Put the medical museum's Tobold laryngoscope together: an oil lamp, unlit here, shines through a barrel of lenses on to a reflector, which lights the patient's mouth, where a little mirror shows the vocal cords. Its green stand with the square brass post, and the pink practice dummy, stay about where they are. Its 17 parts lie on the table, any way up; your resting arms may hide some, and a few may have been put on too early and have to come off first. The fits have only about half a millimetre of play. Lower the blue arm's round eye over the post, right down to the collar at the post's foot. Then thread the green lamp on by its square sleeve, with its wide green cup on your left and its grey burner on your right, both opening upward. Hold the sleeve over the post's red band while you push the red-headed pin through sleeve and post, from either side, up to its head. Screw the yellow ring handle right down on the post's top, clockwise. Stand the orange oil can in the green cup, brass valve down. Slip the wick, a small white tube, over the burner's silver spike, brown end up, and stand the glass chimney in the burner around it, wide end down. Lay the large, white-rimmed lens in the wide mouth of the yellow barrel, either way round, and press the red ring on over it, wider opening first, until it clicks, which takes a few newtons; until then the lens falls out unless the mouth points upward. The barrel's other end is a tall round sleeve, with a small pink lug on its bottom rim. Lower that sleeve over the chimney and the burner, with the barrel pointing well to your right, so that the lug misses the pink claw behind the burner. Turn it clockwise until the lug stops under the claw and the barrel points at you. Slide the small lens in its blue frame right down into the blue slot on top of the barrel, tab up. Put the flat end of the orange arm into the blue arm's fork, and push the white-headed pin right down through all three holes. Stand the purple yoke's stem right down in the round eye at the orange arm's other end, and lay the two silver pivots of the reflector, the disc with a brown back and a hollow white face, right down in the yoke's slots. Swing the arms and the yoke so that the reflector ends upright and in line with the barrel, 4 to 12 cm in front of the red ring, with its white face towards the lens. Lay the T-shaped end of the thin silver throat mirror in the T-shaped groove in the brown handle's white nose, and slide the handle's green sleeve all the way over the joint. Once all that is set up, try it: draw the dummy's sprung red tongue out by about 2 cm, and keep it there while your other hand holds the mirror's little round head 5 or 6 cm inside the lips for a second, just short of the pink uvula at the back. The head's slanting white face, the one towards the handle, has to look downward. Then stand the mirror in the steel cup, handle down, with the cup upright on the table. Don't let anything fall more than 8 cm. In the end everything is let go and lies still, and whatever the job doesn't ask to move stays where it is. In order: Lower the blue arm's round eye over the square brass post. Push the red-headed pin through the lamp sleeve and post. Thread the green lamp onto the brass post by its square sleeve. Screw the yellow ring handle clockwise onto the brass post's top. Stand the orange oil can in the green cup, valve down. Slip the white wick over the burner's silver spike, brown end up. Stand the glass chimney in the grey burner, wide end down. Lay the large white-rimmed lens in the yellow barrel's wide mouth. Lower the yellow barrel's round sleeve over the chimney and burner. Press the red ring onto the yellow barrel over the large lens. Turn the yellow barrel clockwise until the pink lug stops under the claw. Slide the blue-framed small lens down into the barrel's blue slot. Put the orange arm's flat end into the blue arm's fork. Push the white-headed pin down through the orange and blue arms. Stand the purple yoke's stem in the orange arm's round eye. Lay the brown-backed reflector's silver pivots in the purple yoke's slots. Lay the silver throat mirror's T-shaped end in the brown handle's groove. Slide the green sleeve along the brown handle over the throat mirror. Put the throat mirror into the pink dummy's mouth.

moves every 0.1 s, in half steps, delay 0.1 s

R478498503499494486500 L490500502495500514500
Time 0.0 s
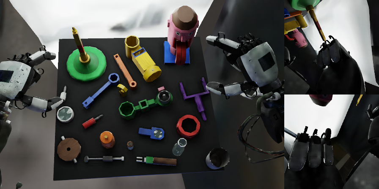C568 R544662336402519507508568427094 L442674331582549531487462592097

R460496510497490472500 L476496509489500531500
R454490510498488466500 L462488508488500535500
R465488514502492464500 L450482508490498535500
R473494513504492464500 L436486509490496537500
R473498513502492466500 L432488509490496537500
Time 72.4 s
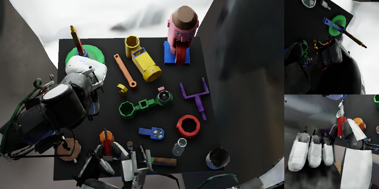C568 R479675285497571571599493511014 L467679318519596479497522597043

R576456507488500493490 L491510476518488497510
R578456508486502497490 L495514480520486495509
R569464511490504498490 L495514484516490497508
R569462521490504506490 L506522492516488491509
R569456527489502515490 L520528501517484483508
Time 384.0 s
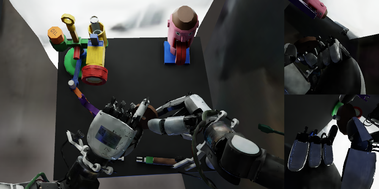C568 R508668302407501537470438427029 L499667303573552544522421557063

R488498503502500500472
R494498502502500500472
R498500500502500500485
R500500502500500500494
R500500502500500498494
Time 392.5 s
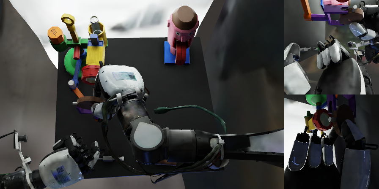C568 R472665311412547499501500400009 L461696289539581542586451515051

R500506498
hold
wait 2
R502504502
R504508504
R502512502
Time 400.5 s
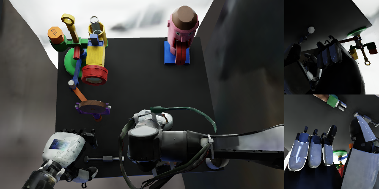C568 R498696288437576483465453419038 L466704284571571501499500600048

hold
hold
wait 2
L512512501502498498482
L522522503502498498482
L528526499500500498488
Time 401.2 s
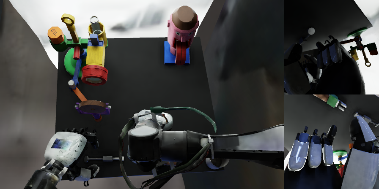C568 R498696288437576483465453419038 L467705285571571502498499600037

L528522499498500496493
L524518499
L518514499
L512510499
L510510500
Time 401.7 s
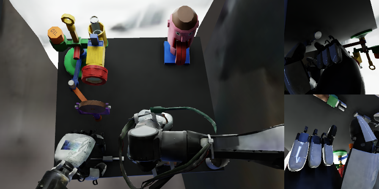C568 R498696288437576483465453419038 L472710285572570501498500600027

L510510500
L512510499
L514510499
L508506500
L500500500
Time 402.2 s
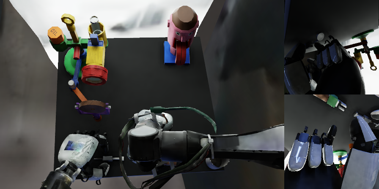C568 R498696288437576483465453419038 L474711285572570502498499600027

L500500500
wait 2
L506500496
L512500495
L510500496500500500475
L510500496500500498475
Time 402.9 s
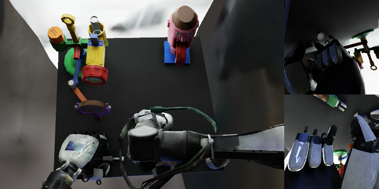C568 R498696288437576483465453419038 L474711285571570502498499600022

L504500498500500500486
L502500500500500500493
L500500500500500500493
L500500500500500500493
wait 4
L502490500
L502480500
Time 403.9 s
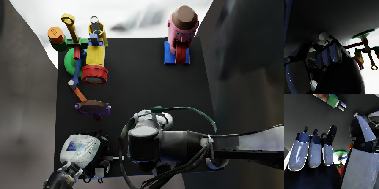C568 R498696288437576483465453419038 L475711285571570502498499600011

L522472499498504500493
L534470502500506502493
L526478505
L528490501498504500493
L528498501498506502493
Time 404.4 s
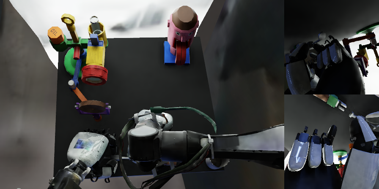C568 R498696288437576483465453419038 L481707285571571499501500600011

L534496500498506500493
L530498501498506500493
L522500499
L518502499
L516504499
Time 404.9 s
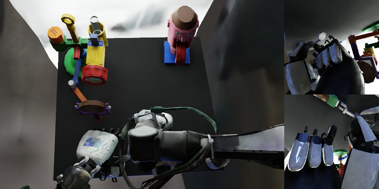C568 R498696288437576483465453419038 L486706285570572495505502600011

L518504499500502500493
L516504501
L514504503
L508502502
hold
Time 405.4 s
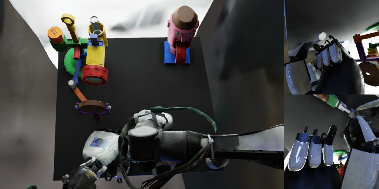C568 R498696288437576483465453419038 L490707284569572494506502600011

hold
hold
L498504504504502500493
L496508508508502502493
L496508504
L498506500
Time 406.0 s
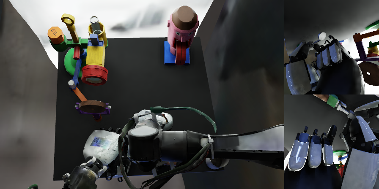C568 R498696288437576483465453419038 L490708285569572496507499600011

hold
hold
hold
L498502498
L498502496
hold
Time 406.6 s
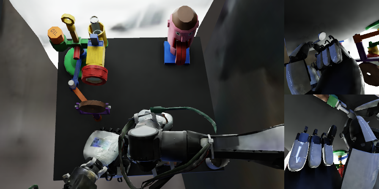C568 R498696288437576483465453419039 L490708285569572496507498600011

hold
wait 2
L502502498
hold
hold
L500502502
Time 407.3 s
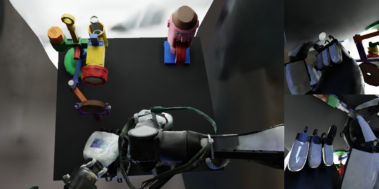C568 R498696288437576483465453419039 L490709285569572496507498600011

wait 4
L500502500
hold
L500506500
L498508500
L498506500
hold
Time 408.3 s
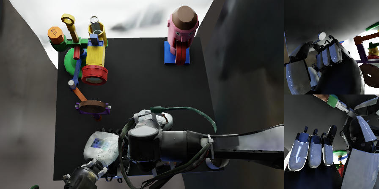C568 R498696288437576483465453419039 L490710285569572496507498600011

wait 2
R514506495512494503500 L500502500
R530510491524488507500 L500504500
R541512484528484507500 L500506500
R549512488528484505500 L500506500
R550512494530486505496 L500506498
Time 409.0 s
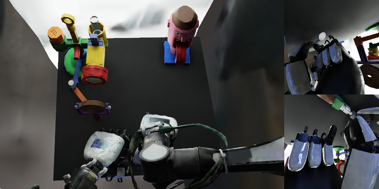C568 R502698287435575489475465410039 L490710285569572497507498600011

R550514494530488507500 L498504498
R544516490528486507500
R540518488528484505500
R532522489526486503500
R528526491526486503500
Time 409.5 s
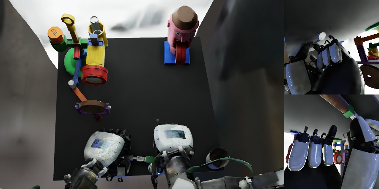C568 R510701285430571500488488401039 L490710285570572497507498600011

R518520493516492501500
R508518494506496498500
R496514498
R488512499
R488514499
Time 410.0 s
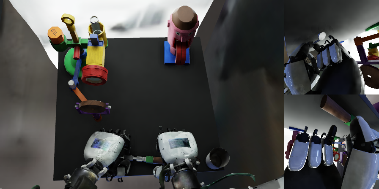C568 R512705284429570503493497400039 L490710285569572497507498600011

R486514499
R488514499502498500500
R488512499
R492506496
R496502498
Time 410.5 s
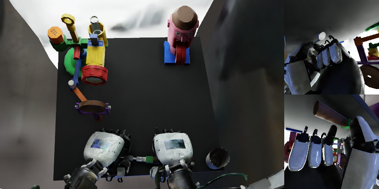C568 R509708284429570503494498400039 L490711285569572497507498600011

hold
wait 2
R494506500500500500495
R490510500500500500495
R486512499
R486512499
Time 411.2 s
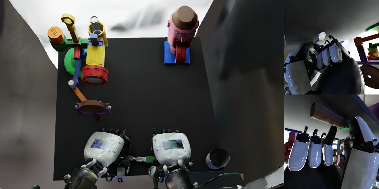C568 R508709284429570503494498400036 L490711285569572497507498600011

R490508498
R490508498
R488508501
R490508498
R494504498498500500466
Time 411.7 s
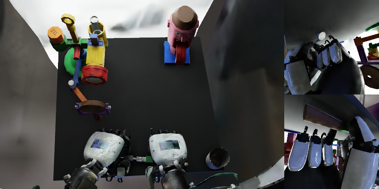C568 R506711284429570504493499400036 L490711285569572497507498600011

R494504500498500500466
R498504506500500500480
R498502504500500500488 L500498504
R500502506500500500488 L500498504
R500502506500500500488
R500502504
R500502504
R500502504
R500502504
R500502504
R500502504
R500502504
R500502504
R500502504
R500502504
R500502504
R500502504
R500502504
R492502506
R486502507
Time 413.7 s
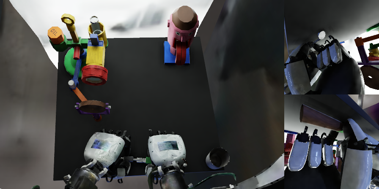C568 R506711283429571503494498400015 L490711285569572496507498600011

R480502505
R478502503
R482502501 L502500496
R480502499 L504500496
R476502499
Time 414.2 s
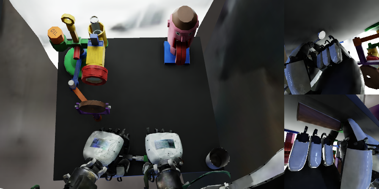C568 R504711285431572504492499400015 L489711286569573498506497600011

R476502497
R474502497
R470502497498498506490
R470502495498496506490
R474502495498496506490
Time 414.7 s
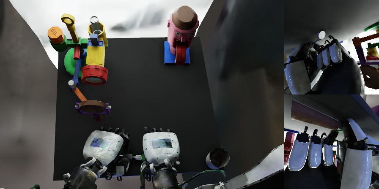C568 R503711285432573506491499400015 L489711287569572498506497600011

R474502495498496506490
R476502493498494508490
R476502493498494508490
R476502495498494508490
R476500495498494508490
R476500495498494508490
R476502495498494508490
R476502495498494508490
R476500495498494508490
R476500495498494508490
R476502495498494508490
R476502495498494508490
R484496491498494508490 L500496498
R491494488496494508490 L500494498
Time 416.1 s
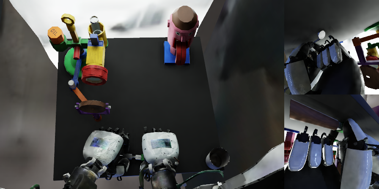C568 R502711285432573506490500400015 L489711287569572498506497600011

R495492488496494508490 L500492498
R496494492498496504490 L502492500
R494494498 L502494502
R488494501 L500494506
R484494501 L500494508
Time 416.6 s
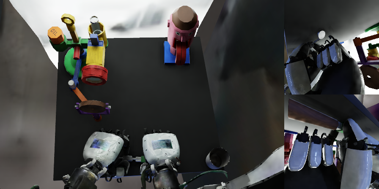C568 R502711284430571503492497400015 L489711285569573497506499600011

R476494501 L500492508
R472492499 L498494506
R478492499 L498496506
R482494497 L500496504
R484494497 L502496502
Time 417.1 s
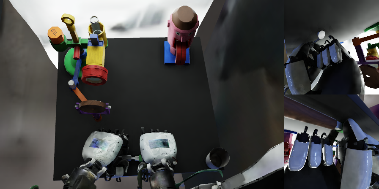C568 R501711285431572504492498400015 L488711286568573497506498600011

R484494497 L502498502
R484494497
R484492495
R488494497
R490494498
R490496496
R490496496
R492496498
R492496498
R492496496
R494498498
R494498498
R494498498
R494498498
R496498498
R496498498
R496500498
R496500498
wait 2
R494500500
R488498501
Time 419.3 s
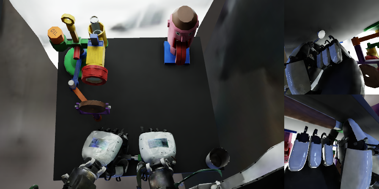C568 R500711285431572505492498400015 L488710286568573498506498600011

R484500501
R480500501
R490502500
R494500500
L504498498
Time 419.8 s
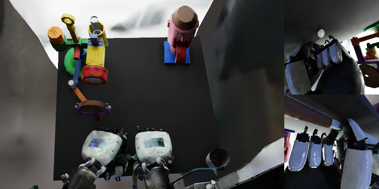C568 R498711285431572505492498400015 L488710286568573498506497600011

L504498498
L504498498
L504498498
L504498498
L504498498
L504500498
L504498498
L504498498
L504500498
L504500498
L504498498
R504500498 L504498498
R512500495 L504500498
R514500495 L504500498498500498530
R514502497 L502500500498500498530
R510502500 L500500500500500500521
R530512509500508492490 L490502504500496502513
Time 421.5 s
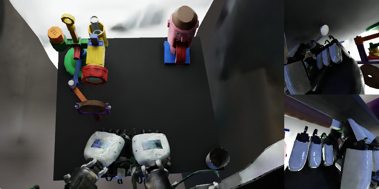C568 R495709283427569501496498400015 L490710285569572496507498600023

R533512511502508492490 L492502504500498502508
R533510513502510492490 L492502502500498502506
R533510513502510492490 L488480499500500502505
R531510513502508492490 L484458495498500502505
R527510511500508492490 L489438480500504498500
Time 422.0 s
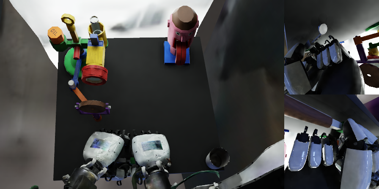C568 R495709283427568501497498400015 L489709284569572495508500600030

R520508505500506494490 L493430472502508496500
R512506503 L491450478502506498500
R515494523500508500490 L493470486500508500500
R520482541498512502490 L501482484498514498500
R527484561500518506490 L505484482498518498500
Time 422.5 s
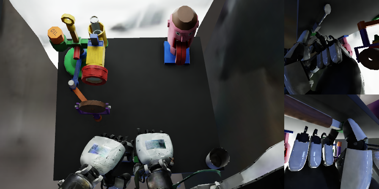C568 R497710284428569503494497400015 L491697277571569488516501599030

R529490575502522508490 L505486482498520500500
R531500573500520506490 L503486482498520500500
R529502567500518506490 L501486484498520500500
R520508547500512504490 L497488488500518502500
R511516528500508502490 L496488492500518502500
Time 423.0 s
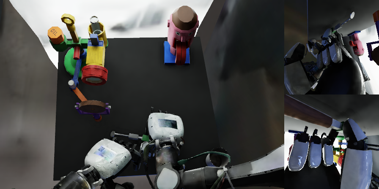C568 R504709300425565515478496403015 L495694270569566471535504593030

R502516510 L494488492500520502500
R500514502 L492490494502520504500
R496508496498500500530 L488492503502520508500
R496504496500500500530 L486492509502518508500
R496504496500500500522 L487492515504518510500
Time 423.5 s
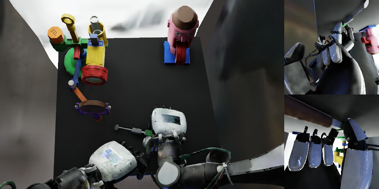C568 R505711303426565517475496403021 L496691265561566456553507584030

R498504496498498500514 L487494517504518510500
R498504496498498500509 L489494521503516512500
R498502496498500500506 L487498527503516516500
R502480496498500500505 L491496526501512516500
R508456496498500500505 L491498528503512518500
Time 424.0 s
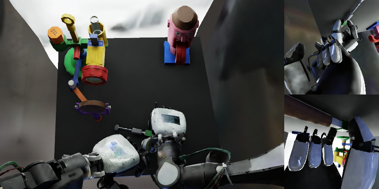C568 R505711303426564518475497403034 L494690267548570448564512576030

R514434507500502504505 L499496518499508514500
R523422523504506508505 L501498516499504514500
R529422527504506508500 L501502516501502516500
R542432534505510512500 L499506518509506520500
R550440542505512518500 L501504514507506518500
